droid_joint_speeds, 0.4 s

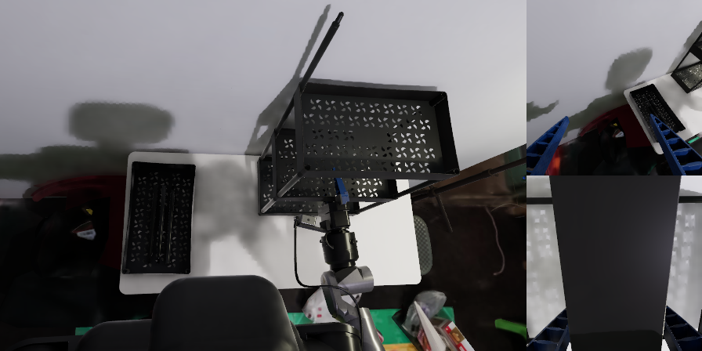R joints 21 -40 5 -102 147 24 0, 403 -355 271, 99 10 2, -2 1 100, 80. L joints 44 58 90 -121 -56 -80 -66, 243 420 545, 77 -30 -56, -37 -93 -2, 101. Camera 147 1 1196, 26 -18 -95, -3 -98 18

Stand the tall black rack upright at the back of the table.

[0.58, -0.13, -0.02, -0.13, 0.06, 0.46, 0.10, 0.21, 0.00, 0.00, 0.00, 0.00, 0.00, 0.00, 0.00, 0.00]
